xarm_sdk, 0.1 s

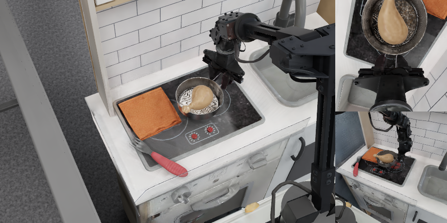R 341 -17 56, -1 0 -100, 91 41 -1, 23. Camera -158 331 766, 53 -24 -81, -41 -91 0
arm.set_servo_cartesian([341.0, -17.4, 55.5, -179.6, -0.2, 114.4])
arm.set_gripper_position(345)

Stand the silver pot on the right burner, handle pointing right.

arm.set_servo_cartesian([337.4, -26.9, 53.7, -179.7, -0.6, 100.4])
arm.set_gripper_position(0)
